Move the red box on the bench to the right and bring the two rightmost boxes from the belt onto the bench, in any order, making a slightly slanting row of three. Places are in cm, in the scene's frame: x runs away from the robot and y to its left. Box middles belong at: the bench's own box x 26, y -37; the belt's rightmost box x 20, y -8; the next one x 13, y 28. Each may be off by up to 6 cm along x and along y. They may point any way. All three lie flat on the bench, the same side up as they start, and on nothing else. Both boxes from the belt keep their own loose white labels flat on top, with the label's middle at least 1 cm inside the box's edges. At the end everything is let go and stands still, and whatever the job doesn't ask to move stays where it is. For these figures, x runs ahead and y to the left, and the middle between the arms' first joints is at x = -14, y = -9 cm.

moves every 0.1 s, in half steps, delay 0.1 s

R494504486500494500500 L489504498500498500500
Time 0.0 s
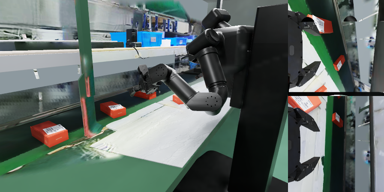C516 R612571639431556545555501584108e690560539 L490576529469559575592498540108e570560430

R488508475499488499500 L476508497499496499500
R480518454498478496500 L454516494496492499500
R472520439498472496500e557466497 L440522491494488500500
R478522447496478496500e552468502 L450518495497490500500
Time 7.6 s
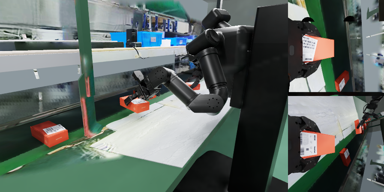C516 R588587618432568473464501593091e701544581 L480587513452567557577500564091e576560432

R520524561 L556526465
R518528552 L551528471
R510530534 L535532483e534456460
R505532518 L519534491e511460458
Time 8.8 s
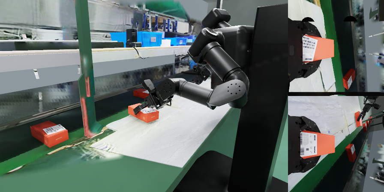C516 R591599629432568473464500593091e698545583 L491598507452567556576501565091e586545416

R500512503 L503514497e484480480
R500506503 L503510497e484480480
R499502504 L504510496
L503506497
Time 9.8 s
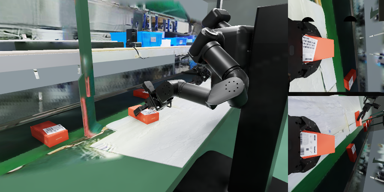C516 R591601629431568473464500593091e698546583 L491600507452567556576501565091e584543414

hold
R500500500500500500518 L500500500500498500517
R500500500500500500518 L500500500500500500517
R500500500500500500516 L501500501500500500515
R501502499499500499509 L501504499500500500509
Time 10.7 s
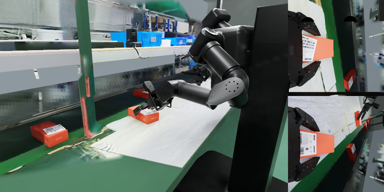C516 R591600630431568474464500593108e697546583 L491600507451567556576501565108e585543414

R504494498 L506484497
R507486501 L508468491
R513466506 L511440499
R516452509 L517422508e494482483
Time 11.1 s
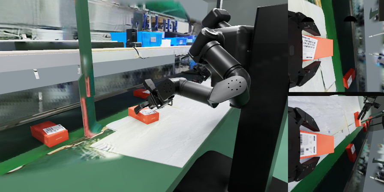C516 R592598629431568473464501593108e698545584 L493596506452567556576500565108e585542414

R517452511 L509446538500498503500e469506496
R516458509 L501484558497496503500
R517462508 L506496579
R512474508 L505492556e460530517
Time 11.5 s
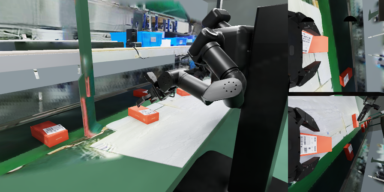C516 R595588631431567473464501593108e701542584 L495589516450568554574501567108e580546416

R512476508 L504494555501500501500e458526519
R516472506 L501502561
R519468509 L506498579503498500500
R513478506 L501498552
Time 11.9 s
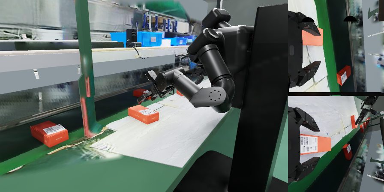C516 R598583632431568473464501593108e703540585 L496589528449568553573502568108e572554423

R507486504 L504498555e470528535
R506490503 L503502562e463534550
R507490504 L505500575501498501500
R504492504 L504500552
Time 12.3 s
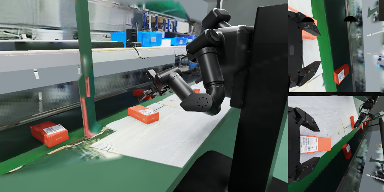C516 R599581632431568473464501593108e704539585 L497589540448567553572501570108e566561434

R503496503 L505500554e471518541
L501502561500498500500e463522553
L505500575500498500500
L504500552
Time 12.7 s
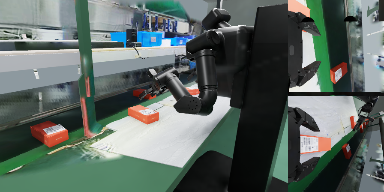C516 R600580633431568473464501593108e704539585 L498589552447567552571501571108e561566444

L504500552501498499500e473510538
L501504561e468510547
L505502575500498500500
L502500551
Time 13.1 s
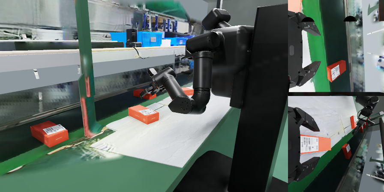C516 R600580633431568473464501593108e704539585 L498590562447567551570501572108e557569454

L504500552e476502535
L501502561500496500500e472502545
L503502573
L505502551
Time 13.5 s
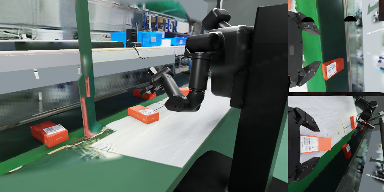C516 R600580633431568473464501593108e704539585 L499590576446567550568501573108e553570465

L504500549501498501500
L501502561e475496548
L509502576500498500500e470492557
L499502548
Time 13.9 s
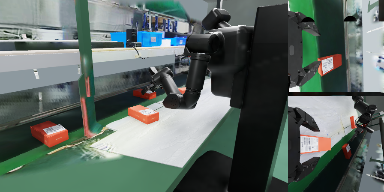C516 R600580633431568473464501593108e704539585 L500591587444567549567501574108e551570475

L504500549500498500500
L501502561
L508502575501496499500e470482557
L502502548e460482532
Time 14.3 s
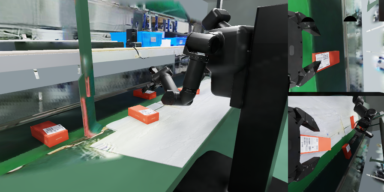C516 R600580633431568473464501593108e704539585 L501591598444567549566500575108e549568484

L498502541
L498502544
L504500547500498500500
L502502537e474482528
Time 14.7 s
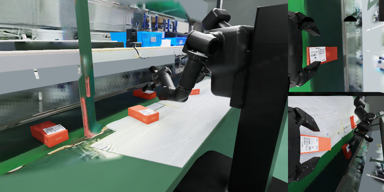C516 R600580633431568473464501593108e704539585 L501591607443567548565501576108e544565492

L501500531e466480520
L492500520
L498500517
L499500516500498500500
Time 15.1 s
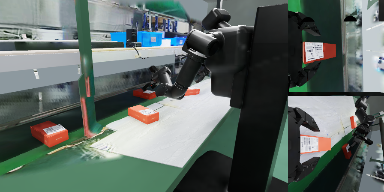C516 R600580633431568473464501593108e704539585 L502592613443567547565501576108e540562496

L501500514e476486508
L499500513e468484506
L492500509
L498500511
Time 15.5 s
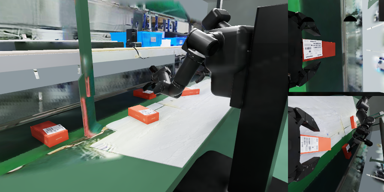C516 R600580633431568473464501593108e704539585 L502592616443567547564501577108e537560498

L498500509
L500500506e486492503
Le486492501
L494500497
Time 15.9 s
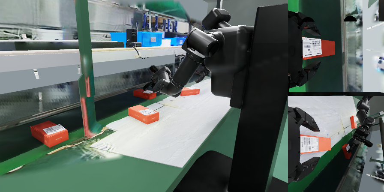C516 R600580633431568473464501593108e704539585 L502592617443567548564500576108e536559499

L497500497
L496500499
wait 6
L493510505500496500500
L483522509
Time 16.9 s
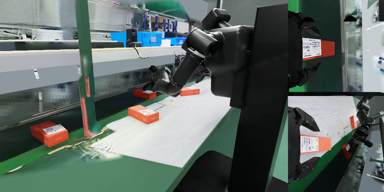C516 R600580633431568473464501593108e704539585 L501592617442567546563501578108e535558500

L477534522
L466542528501498501500
L470538527e484478523
L480534522e480478522
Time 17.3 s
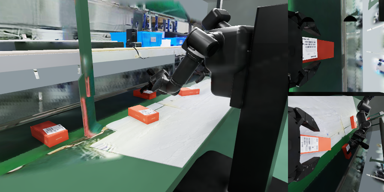C516 R600580633431568473464501593108e704539585 L495600622442567546562499579108e535556503

L481518515
L489512509
L499504507500502500460
L504500504500502500460
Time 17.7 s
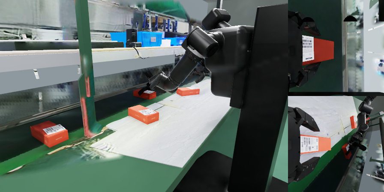C516 R600580633431568473464501593108e704539585 L492603624441566546562501579106e533554506

L503500503500502500460
L500500500500500500460
L500500500500500500460
L500500500500500500460
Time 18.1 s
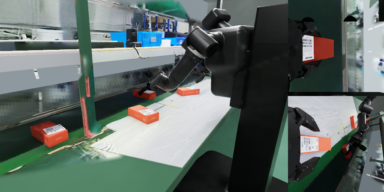C516 R600580633431568473464501593108e704539585 L492603624441566546562500578091e533554506

L500480500
L500458500
L508426497
L517402494e471486490
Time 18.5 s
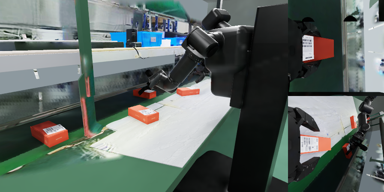C516 R600580633431568473464501593108e704539585 L493599623442568545562502578091e532553505

L511432499e477488495
L500468506
L502492504
L502492504
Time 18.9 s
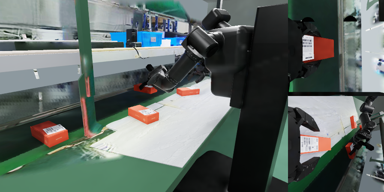C516 R600580633431568473464501593108e704539585 L495590622441567546562501578091e529552504

L502492504
L500492503
L500492503
L500494503
L499496501
L499496501
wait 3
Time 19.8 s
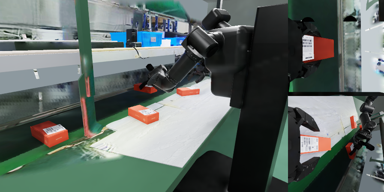C516 R600580633431568473464501593108e704539585 L495589622441566546562501578091e528552503

hold
L510500492
L519500485500504500490
L538504470499508499490
L552504458499510499490
L548504468499510499490
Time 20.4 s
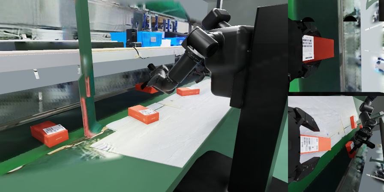C516 R600580633431568473464501593108e704539585 L501588617443566549565500576091e528554499

L548504465497510500490
L553504457499510501490
L560506455500512500490
L563506455499512499490
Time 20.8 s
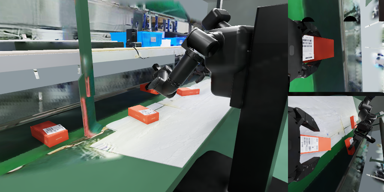C516 R600580633431568473464501593108e704539585 L511588610447566552570500571091e528558490

L562504453499512499490
L563504455499512499490
L562506453499512501490
L562504453500512500490e525520455
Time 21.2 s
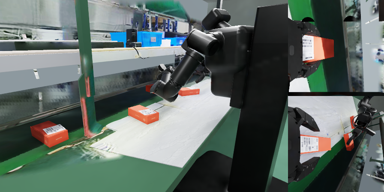C516 R600580633431568473464501593108e704539585 L523587601451566556575500566091e530561481

L562506453499512499490e529522456
L560504455499510499490
L559502453499510499490
L560504452499512499490
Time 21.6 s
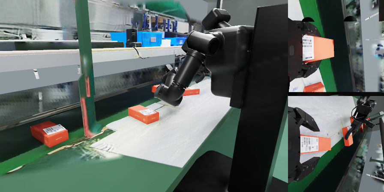C516 R600580633431568473464501593108e704539585 L534587592455566560580500560091e534564473

L562516453497512500490e528512452
L557524455497510500490e536514452
L555526461500510497490
L536532473499508499490
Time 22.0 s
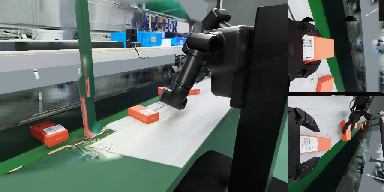C516 R600580633431568473464501593108e704539585 L545589583459566563584500555091e538565465

L523538483
L515536489e522506479
L512534490e522506479
L511528491
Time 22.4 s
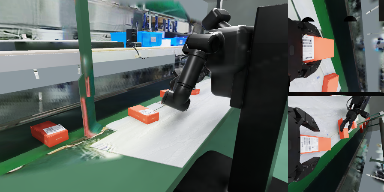C516 R600580633431568473464501593108e704539585 L547594581460566563585501553091e540565461

L507522495
L508520497
L507520495
L506518497
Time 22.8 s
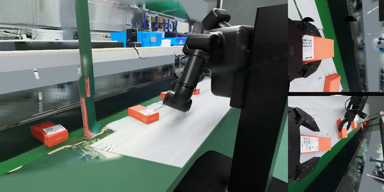C516 R600580633431568473464501593108e704539585 L548598581460566563585500553091e541566459

L504520496
L504518496
L505514494
L504510496e508502491
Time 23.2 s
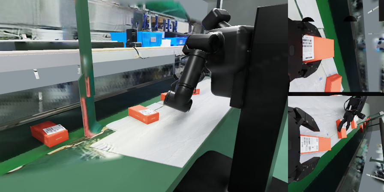C516 R600580633431568473464501593108e704539585 L548600581460567563585500553091e542566459

L504508496
L506506497
L506504500
L506504500
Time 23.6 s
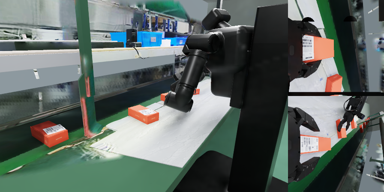C516 R600580633431568473464501593108e704539585 L548600581460567563585501553091e542566458

L504504498
L501504499
L501502499
hold
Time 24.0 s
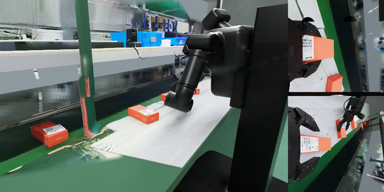C516 R600580633431568473464501593108e704539585 L548601580460567563585501553091e542566458

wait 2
L500500500500502500517
L500500500500502500517
L500500500500500500515
L500504497500500500509
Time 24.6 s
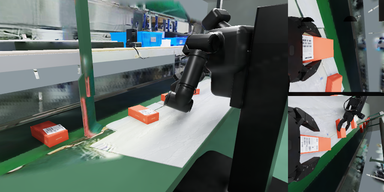C516 R600580633431568473464501593108e704539585 L549600581461567563585500553105e542566458

L499504499
L501504499
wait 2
L504486496
L505472491
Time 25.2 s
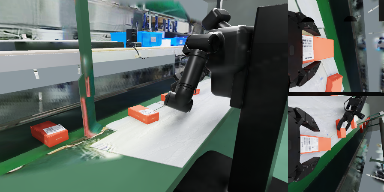C516 R600580633431568473464501593108e704539585 L549600580461567563585500553108e542566458

L509442484
L513424477
L517414472e531510499
L521412468e547516499
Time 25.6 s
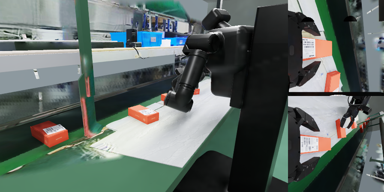C516 R600580633431568473464501593108e704539585 L552587575461567563585501552108e544566458

L516434474
L509456484
L504478493e526506502
L501490499e523506499
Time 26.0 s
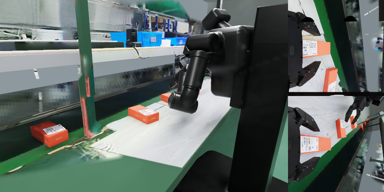C516 R600580633431568473464501593108e704539585 L555577571461567563585501552108e549568458

hold
hold
hold
hold
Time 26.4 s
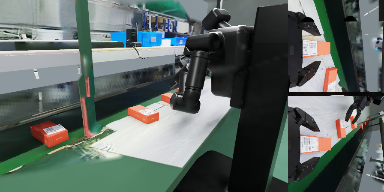C516 R600580633431568473464501593108e704539585 L554577571461567563585500553108e551569458

hold
hold
hold
hold
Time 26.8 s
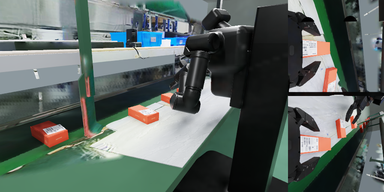C516 R600580633431568473464501593108e704539585 L554577571461567563585500553108e551569458

hold
hold
hold
hold
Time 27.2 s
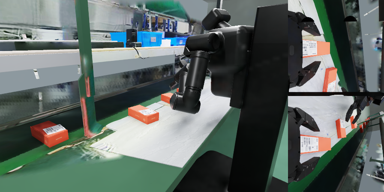C516 R600580633431568473464501593108e704539585 L554577571461567563585500553108e551569458

hold
hold
hold
hold
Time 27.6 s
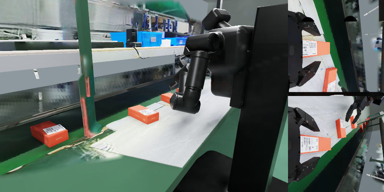C516 R600580633431568473464501593108e704539585 L554577571461567563585500553108e551569458

done
